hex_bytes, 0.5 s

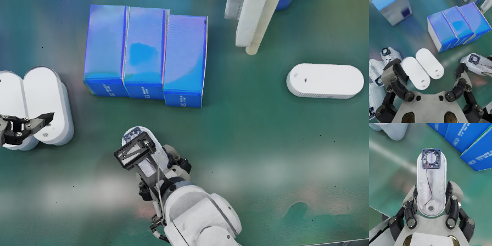R -61 838 88, -38 78 50, 80 1 60, 70. L -295 715 194, 34 60 72, 90 0 -43, 120. Camera 913, 0 98 20, 100 0 0

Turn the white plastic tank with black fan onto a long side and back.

9BD7FD5F8AF1862B07C2D800800800800800800000
